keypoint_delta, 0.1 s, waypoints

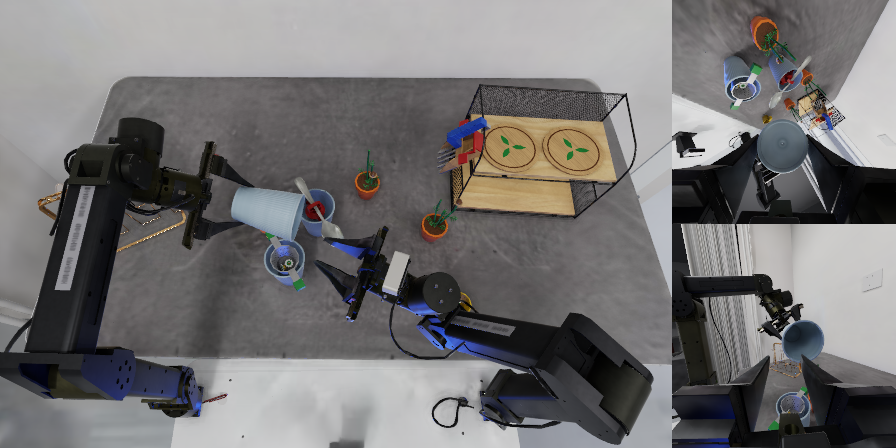R -22 632 232, -90 -25 36, 35 9 93, 39. L -164 612 314, 72 68 14, 25 -44 86, 62. Camera 887, -1 91 41, 100 1 0

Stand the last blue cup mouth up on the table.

R500500500499500495502501504 L511502500496510465519473535
